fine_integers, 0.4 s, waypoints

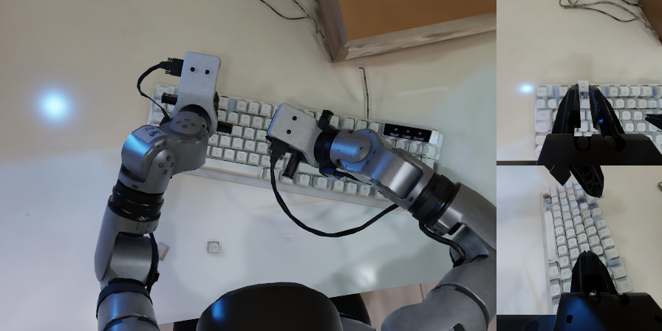R 300 -46 33, 38 62 -68, 86 -51 1, 0. L 375 43 48, 58 -20 -79, -33 -95 0, 13. Camera 114 18 945, 16 -2 -99, -15 -99 0
29973,-4627,3331,-22360,-12717,-9806,0,37491,4304,4773,28353,-4765,9775,1343

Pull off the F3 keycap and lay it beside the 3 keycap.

29381,-5129,2340,-22656,-12663,-9335,0,37667,3947,5299,28090,-4777,9936,0
